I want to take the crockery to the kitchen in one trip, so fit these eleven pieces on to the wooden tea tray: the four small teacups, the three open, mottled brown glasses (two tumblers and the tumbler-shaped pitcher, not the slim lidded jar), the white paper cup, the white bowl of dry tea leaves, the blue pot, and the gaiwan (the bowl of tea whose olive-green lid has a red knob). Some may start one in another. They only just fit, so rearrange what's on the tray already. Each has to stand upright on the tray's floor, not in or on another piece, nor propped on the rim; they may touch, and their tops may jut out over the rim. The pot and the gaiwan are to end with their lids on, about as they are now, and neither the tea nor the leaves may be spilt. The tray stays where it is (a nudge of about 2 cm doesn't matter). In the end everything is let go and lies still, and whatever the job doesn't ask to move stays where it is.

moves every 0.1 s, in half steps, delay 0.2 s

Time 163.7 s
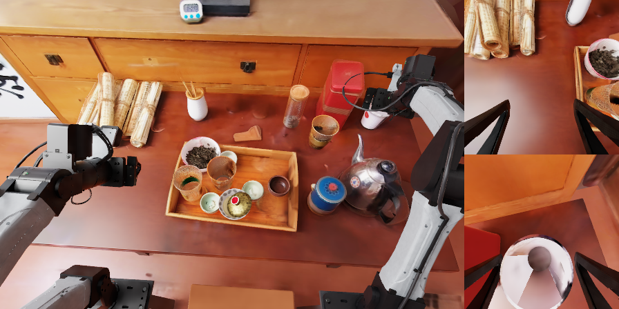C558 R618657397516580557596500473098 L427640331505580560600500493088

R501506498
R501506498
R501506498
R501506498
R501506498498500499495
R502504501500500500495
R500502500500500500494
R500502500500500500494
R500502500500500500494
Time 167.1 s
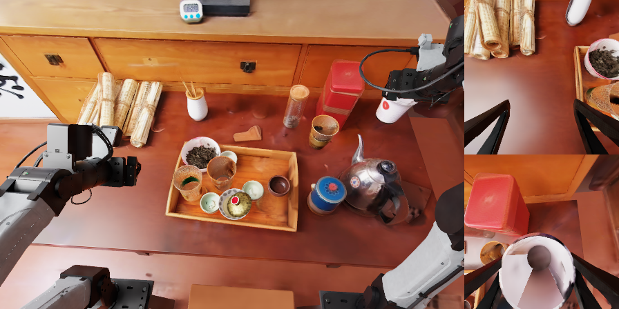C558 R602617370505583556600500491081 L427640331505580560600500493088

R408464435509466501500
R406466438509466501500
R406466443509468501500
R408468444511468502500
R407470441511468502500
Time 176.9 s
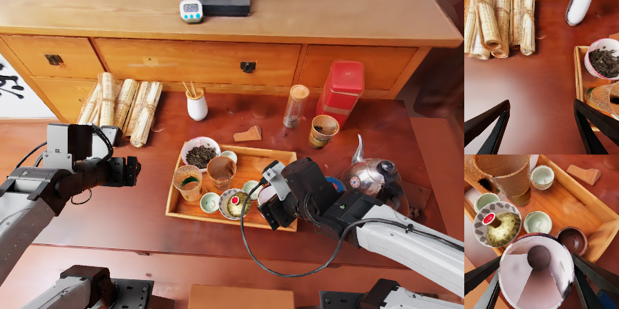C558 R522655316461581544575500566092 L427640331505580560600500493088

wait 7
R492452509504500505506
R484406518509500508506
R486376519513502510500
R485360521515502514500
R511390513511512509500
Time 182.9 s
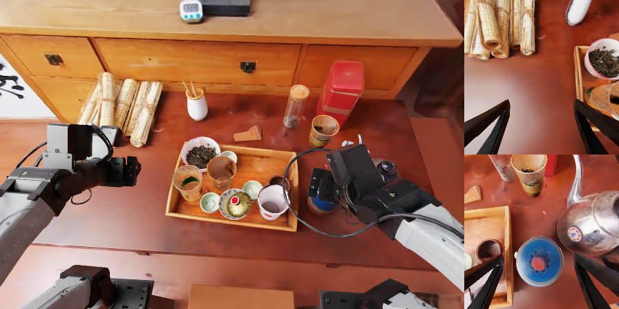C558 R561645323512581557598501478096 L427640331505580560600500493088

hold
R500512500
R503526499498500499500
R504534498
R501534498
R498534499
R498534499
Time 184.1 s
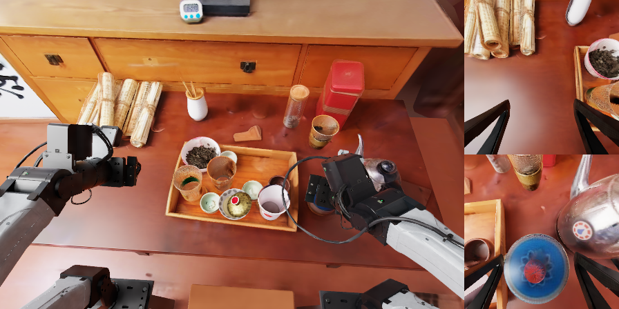C558 R562654323513581558597501478096 L427640331505580560600500493088

R497516501
R496518502500498500500
R497520501
R498516499
R498510499
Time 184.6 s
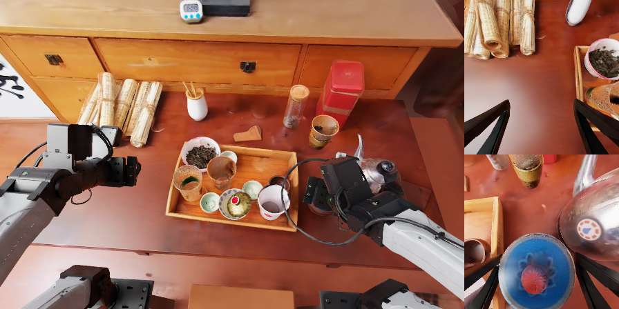C558 R562658323513580558597501478096 L427640331505580560600500493088

R498504499
R498504499
R498504499
R498504499
R498504499
R498504499
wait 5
R497500501500498500491
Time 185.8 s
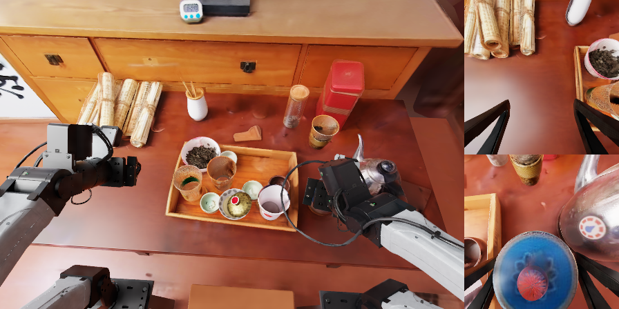C558 R562659323513581557598500478096 L427640331505580560600500493088

R497500501500498500491
R498500499499500502482
R498500499499500502482
R498500499499500502482
R500500500499500502482
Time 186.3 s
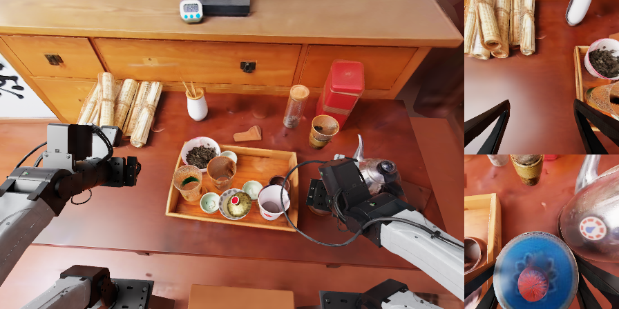C558 R562659323513581558598500479077 L427640331505580560600500493088

R498500499499500502491
R498500499499500502491
R492454514507500504491
R485406528514500508490
R484372530515500509490
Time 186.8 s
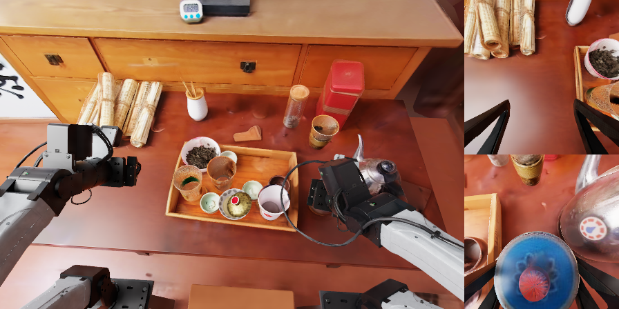C558 R562659323513581557598500479077 L427640331505580560600500493088

R479342539523500512490
R473336537524494510490
R469344532521490508490
R455366531515482507490
R444382534513476506490
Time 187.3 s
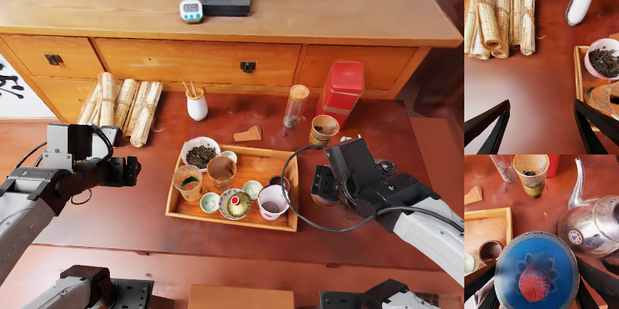C558 R560640325512581557598500480077 L427640331505580560600500493088

R427404535508468502490
R421416534505462503490
R415420535505458503490
R415422535507458504490
R414432534507456504490
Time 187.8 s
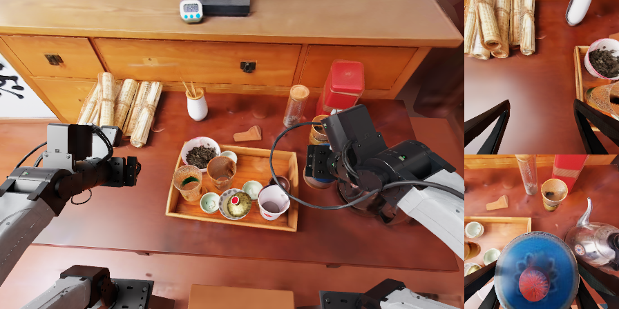C558 R550627331502582557600499498077 L427640331505580560600500493088

R415442532507456504490
R414456530505456503490
R411464530505454503490
R411478530506454506490
R409486534509454508490
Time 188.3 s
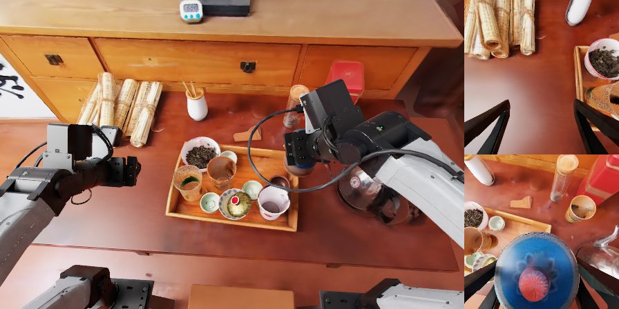C558 R536625337490584553597498523077 L427640331505580560600500493088

R410496532510456511490
R411504530510458511490
R428498519508466510490
R432510515508466507490
R432518515505466508490
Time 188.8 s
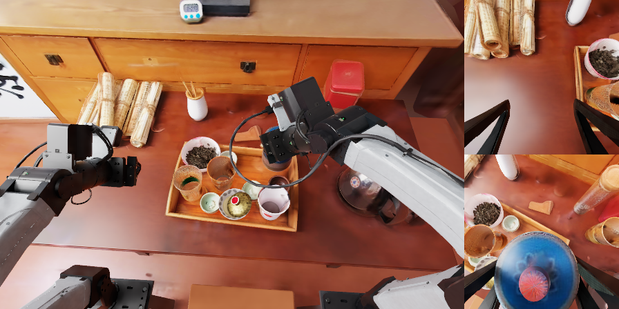C558 R523632344477583550590498544077 L427640331505580560600500493088

R437520511503470507490
R450530502500476504490
R457522502503480507490
R462516500503484507490
R466512498503486507490
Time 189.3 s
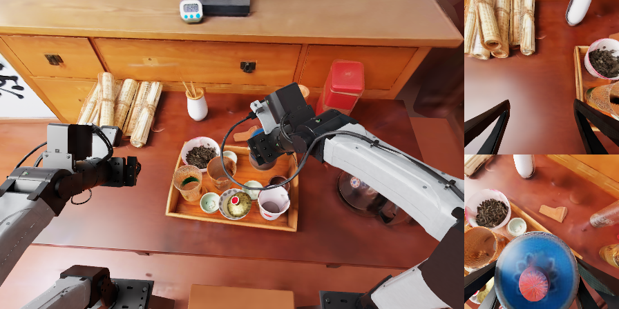C558 R516640348470582548583498556077 L427640331505580560600500493088

R470502496503490507490
R472498497503490507490
R472494499503492507490
R471496501503492507490
R472500499503494507490
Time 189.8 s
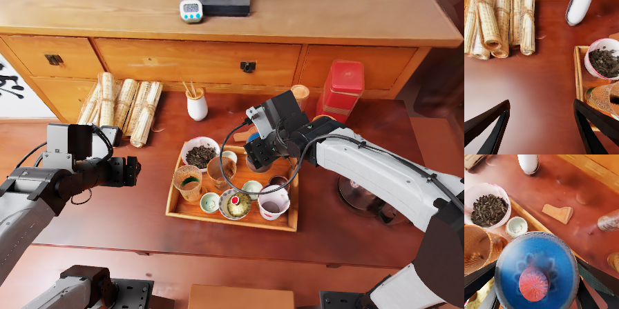C558 R514645349468582547581498558077 L427640331505580560600500493088

R472500499502494508490
R472500499502494508490
R475492499502494508490
R476488497501494505490
R476482497503494507490
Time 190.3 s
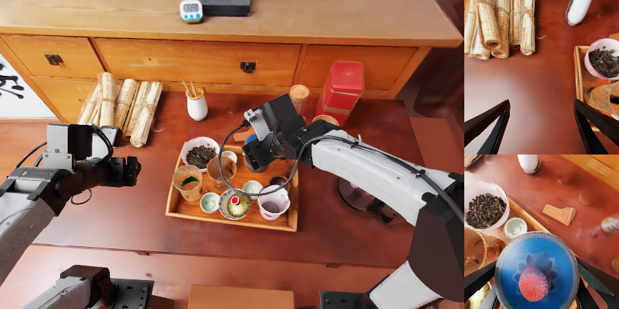C558 R513648350468582547581498559077 L427640331505580560600500493088

R476480497503494507490
R476480497503494507490
R476480497503494507490
R476480497503494507490
R476480497503494507490
R476478497503494507490
R479480499503496507490
R485480502503498507490
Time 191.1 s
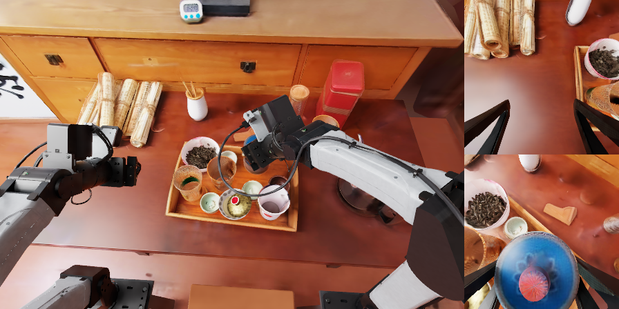C558 R512648349467582546580499560077 L427640331505580560600500493088

R490480505503498507490
R490480505503498507490
R490480505504498505490
R491480506504500505490
R491480506504500505490
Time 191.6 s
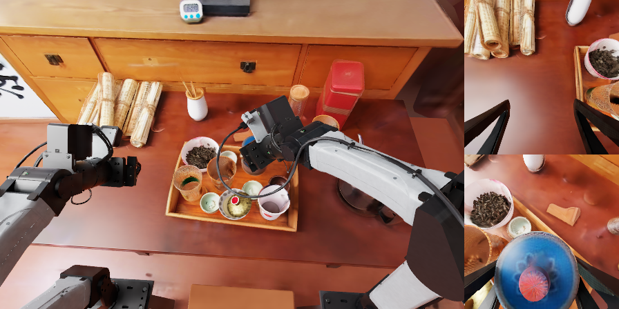C558 R512648349466582546580499560077 L427640331505580560600500493088

R491480506504500505490
R491480506504500505490
R491480506504500505490
R491480506504500505490
R491480506504500505490
R491480506
R492482505
R494484506
R495486504
R496488502
R493500503
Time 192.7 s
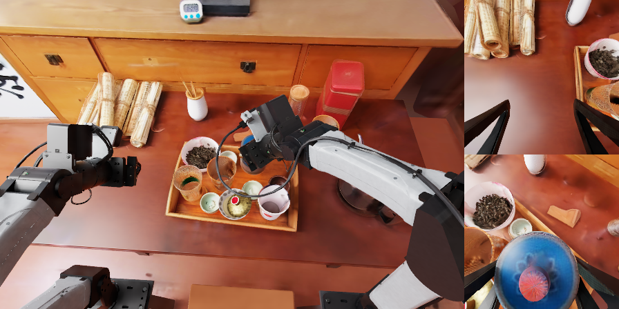C558 R511648349465582546579500561077 L427640331505580560600500493088

R493512500
R497526498
R505542491495500497490
R511548486491502495490
R512554484490502494490
R511554486490502494490
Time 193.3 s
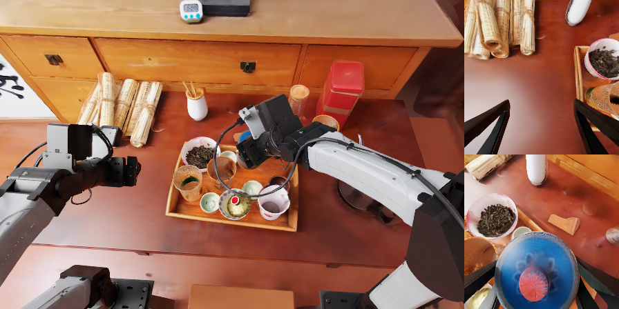C558 R509646351462578550579499561077 L427640331505580560600500493088

R511554486490502494490
R512550484491502495490
R511548486491502495490
R511550486491502495490
R510548487493502496490
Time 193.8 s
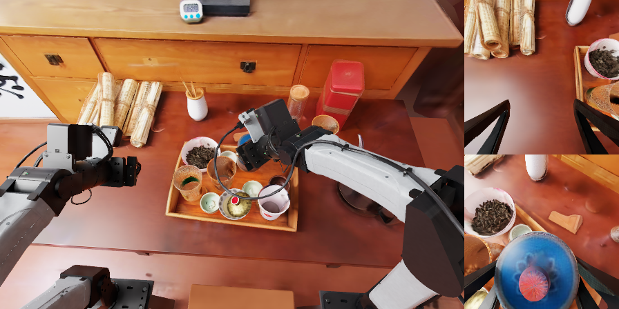C558 R509650351462578549579499561077 L427640331505580560600500493088

R512546484491502495490
R512542484490502494490
R512538484491502495490
R512536484491502495490
R512536484491502495490
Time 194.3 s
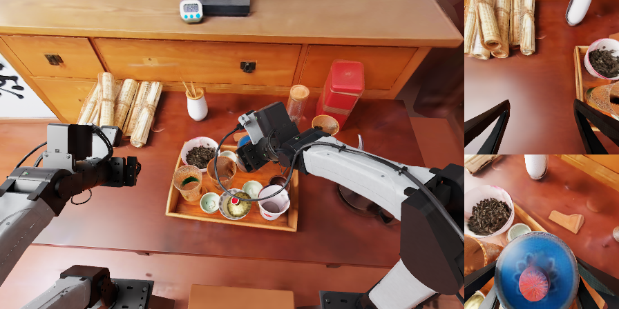C558 R508651351462578550579499561077 L427640331505580560600500493088

R512534484491502495490
R512534484491502495490
R512534484491502495490
R512534484491502495490
R512534484491502495490
R510528487493502496490
R507518492
R504508498
R503504499
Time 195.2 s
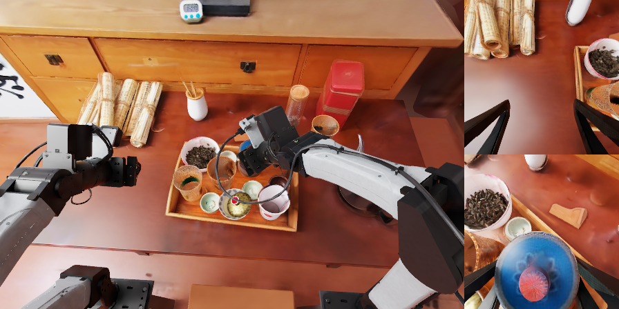C558 R510655350464580547579500561077 L427640331505580560600500493088

R503504499
R503504499
R503504499
R503504499
R503504499
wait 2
R502500501500500500514
R502500501500500500512
R502500501500500500508
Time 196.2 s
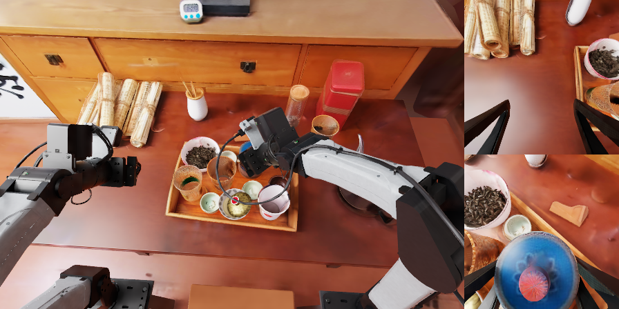C558 R510656349464580547579500561080 L427640331505580560600500493088

hold
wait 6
R495454509503500502500
R489408519509500505500
R485370524514500508500
R487348525517500510500
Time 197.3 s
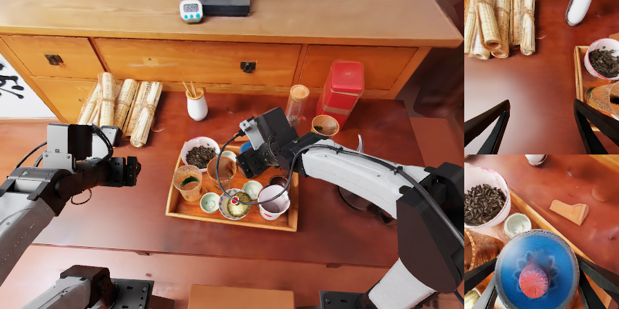C558 R510654349466582545579500561088 L427640331505580559600500493088

R502358515514504508500
R512370514512508507500
R529400518511516505500
R545422523511524505500
R562444529511532505500
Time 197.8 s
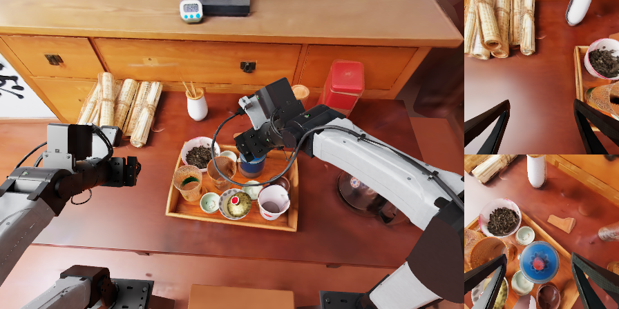C558 R509634350464580548580500560088 L427640331505580559600500493088

R574454533512538503500
R577464531512540503500
R579476527513540501500
R580490526512542500500
R581498524507542500500
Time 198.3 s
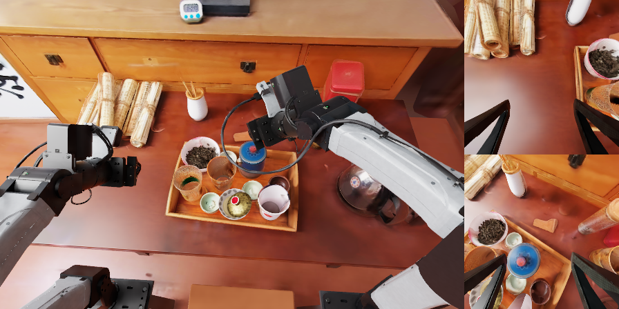C558 R520629356473577558590499543088 L427640331505580560600500493088

R581498524507542500500
R581498524509542501500
R581496524512542500500
R583496522512542500500
R583494522512542500500
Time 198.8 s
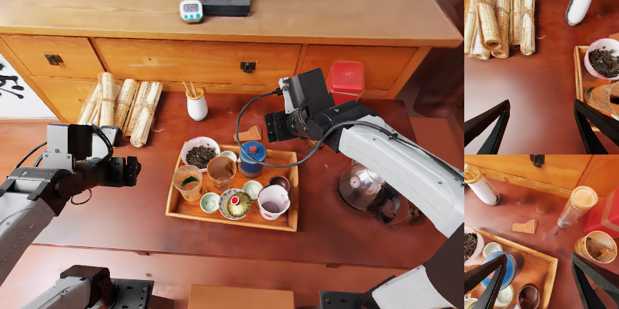C558 R533632361488575565598498520088 L427640331505580559600500493088

R581492524512542500500
R581490524512542500500
R581492524512542500500
R581498524510544499500
R581504524510544499500
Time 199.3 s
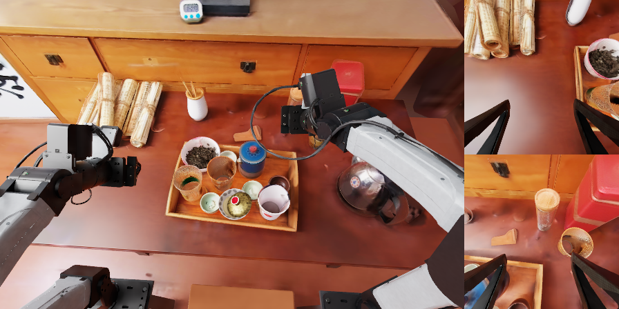C558 R546632366504571570600498497088 L427640331505580559600500493088

R579512524508542498500
R579520524507542497500
R580530523504542498500
R578532522505542499500
R559524515505532499500
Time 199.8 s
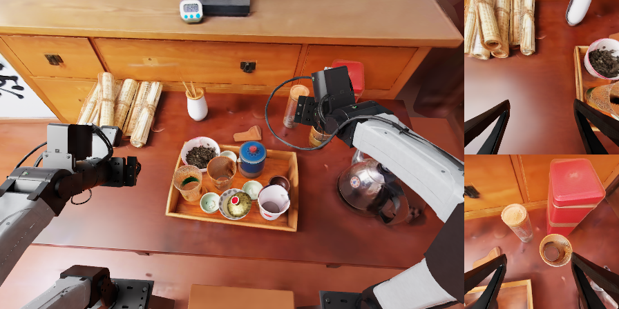C558 R559632371520567572596500473088 L427640331505580559600500493088

R546530509504524498500
R537538508502520497500
R536546506498518496500
R532548505496514495500
R525540506498510496500
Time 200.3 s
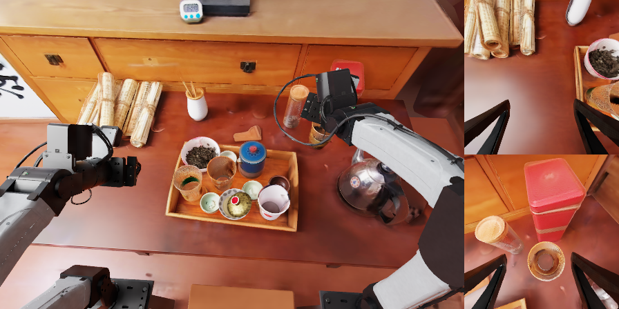C558 R565637375529564571592502461088 L427640331505580559600500493088

R520534505498508496500
R520532503498508496500
R518532504498508496500
R518532504498508496500
R520532503498508496500
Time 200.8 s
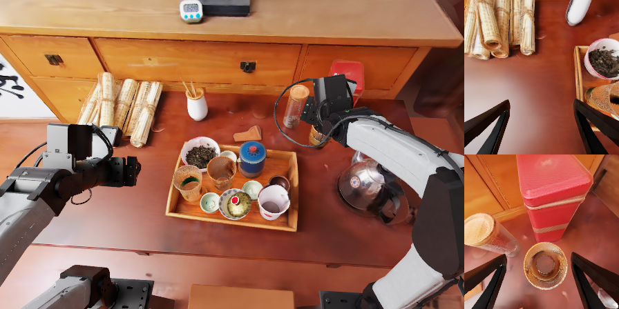C558 R566641376530564571591503459088 L427640331505580559600500493088

R520526498496506495500
R521520496496506495500
R520516498498506496500
R518516497498506496500
R518516497498506496500
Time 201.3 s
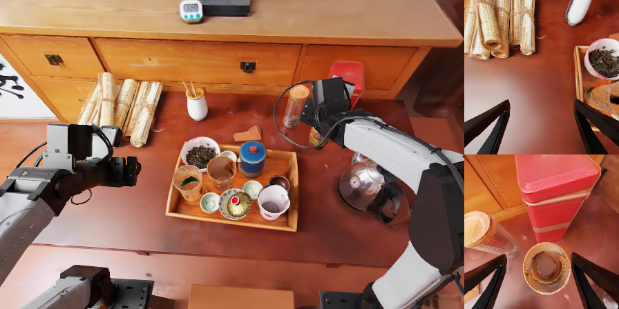C558 R566643377530564571591503459088 L427640331505580559600500493088

R518516497496506495500
R518516497496506495500
R518516497498506496500
R518516497498506496500
R518516497496506495500
R518514497496506495500
R518514497496506495500
R518514497498506496500
R518514497498506496500
R518516497496506495500
R518514497496506495500
R518514497498506496500
R518514497498506496500
R518514497496506495500
R518514497496506495500
R518514497498506496500
R518514497498506496500
R518514497496506495500
R518514497496506495500
R518514497498506496500
R523516497498506496507
R527518498496506495507
R525520497496506495500
R521522496496506495500
R516532496496504495500
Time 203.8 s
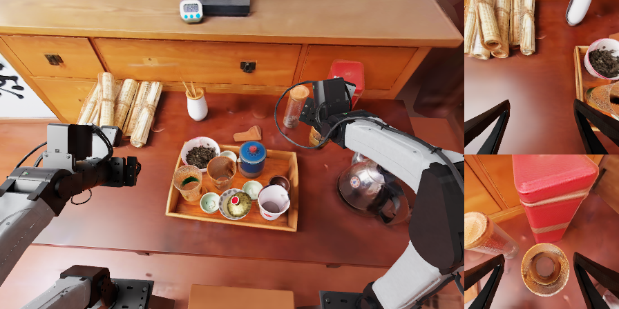C558 R567643377531564571591503458094 L427640331505580559600500493088

R516540496495504497500
R516548493493504496500
R515546495493504496500
R515536495496504495500
R516532496496504495500
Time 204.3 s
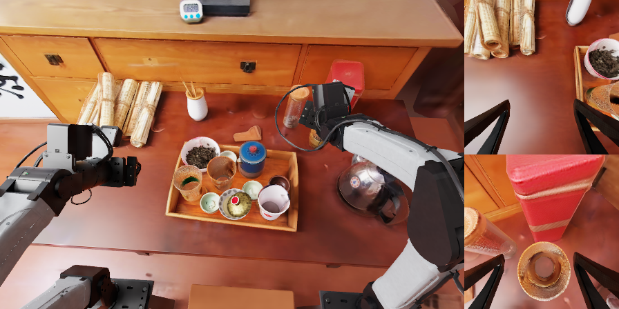C558 R567647377531564571591503458094 L427640331505580559600500493088

R516532496496504495500
R516534496496504495500
R516536496496504495500
R515536495496504495500
R516532496496504495500
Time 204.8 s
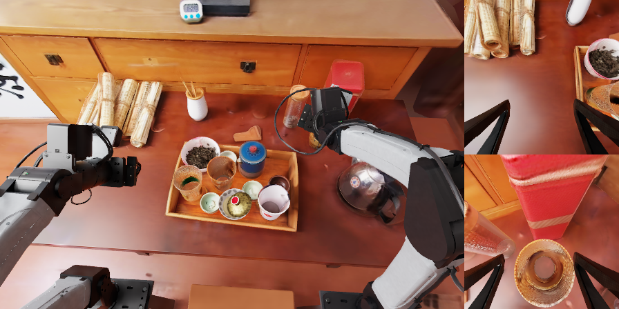C558 R567650377531563571591503458094 L427640331505580559600500493088

R516526493496504495500
R515520495496504495500
R516516496496504495500
R516516496496504495500
R516516496496504495500
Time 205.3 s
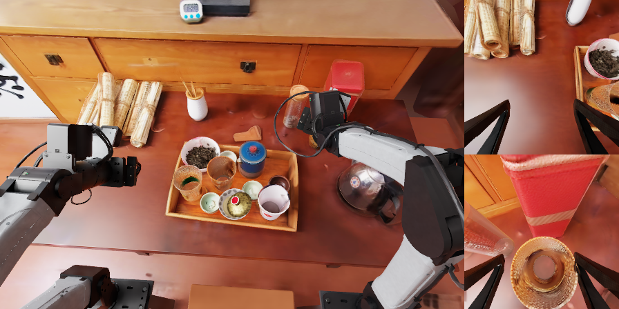C558 R567652377531563571591503458094 L427640331505580559600500493088

R516516496496504495500
R516516496496504495500
R516516496496504495500
R514512497498504496500
R509508496
R505502499
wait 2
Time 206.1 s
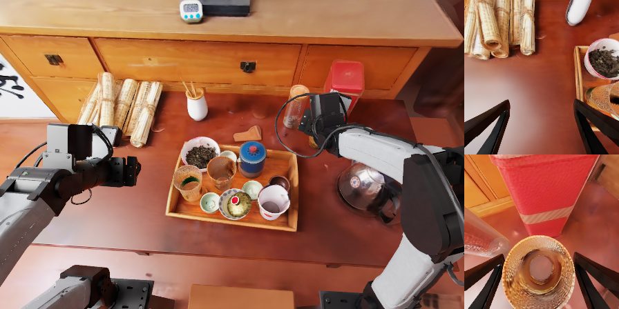C558 R569654377532564570590501457094 L427640331505580559600500493088

R503500499498500499495
R503500499498500499495
R503500499498500499490
R502500501498500499490
R500500500498500499490
R500500500498500499490
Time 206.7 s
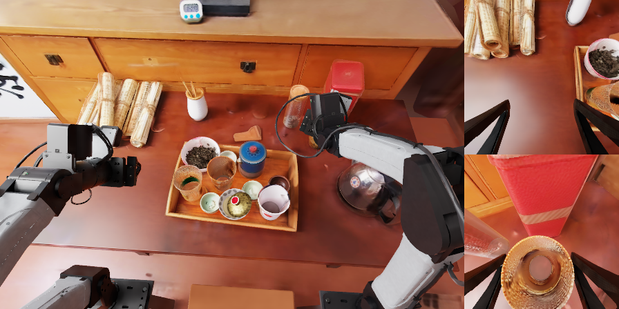C558 R569654377533564570590501456082 L427640331505580559600500493088

R500500500500500500490
R500500500500500500490
R500500500498500499495
R500500500498500499495
R497452512506500501495
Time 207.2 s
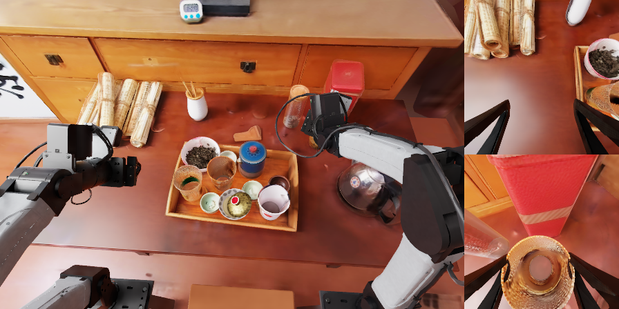C558 R569654377533564569590501456078 L427640331505580559600500493088

R495404523513500501505
R491380518513496501500
R486358515517492503500
R473350507521478504500
R472362511526480507500
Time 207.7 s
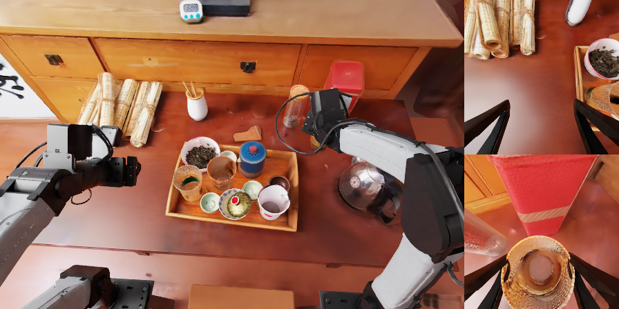C558 R569652375533568565590497457078 L427640331505580559600500493088

R464372501525470506500
R458390493518464504500
R449398483515456502500
R447408475513452501500
R444420468510450499500
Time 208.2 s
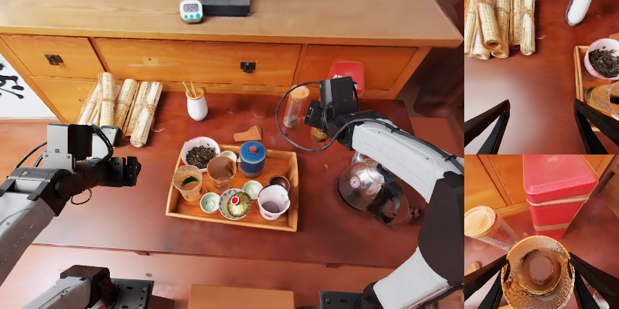C558 R565638374521564574596501472078 L427640331505580559600500493088

R442430465507448500500
R442432465509448501500
R439434465509446501500
R437434464510446503500
R438434463510446503500
